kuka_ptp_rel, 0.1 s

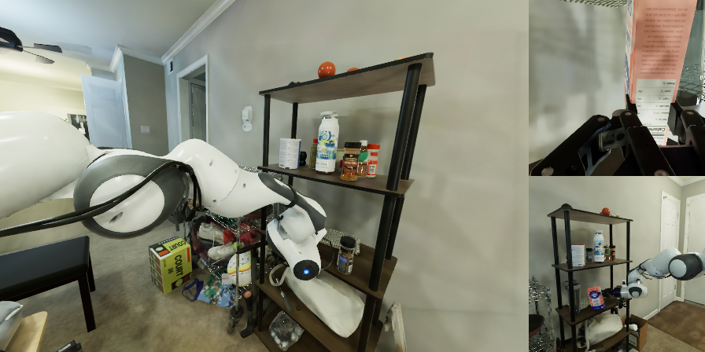R joints -7 65 1 -64 119 124 -137, 907 46 -214, 76 65 -5, -65 76 -1, 31. Camera 289 -379 124, 67 71 -20, 73 -68 5

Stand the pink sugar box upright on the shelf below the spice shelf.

PTP_REL {A1 0.00, A2 0.04, A3 0.04, A4 0.01, A5 0.03, A6 0.08, A7 0.02}
GRIP(70.6)
